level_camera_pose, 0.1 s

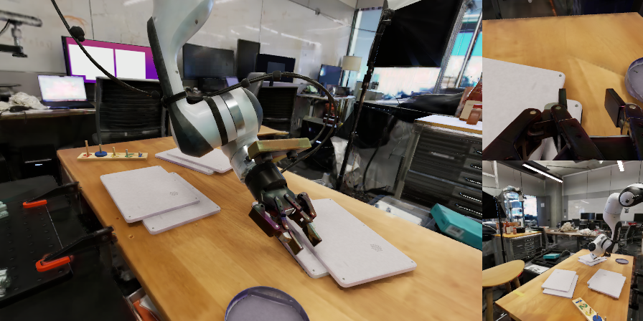R 137 279 368, 49 45 -75, -83 -1 -56, 40. Camera 333, 3 34 94, 100 -8 0
R534570342549545425417499444040

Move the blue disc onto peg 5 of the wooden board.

R519563352555554436424499434067
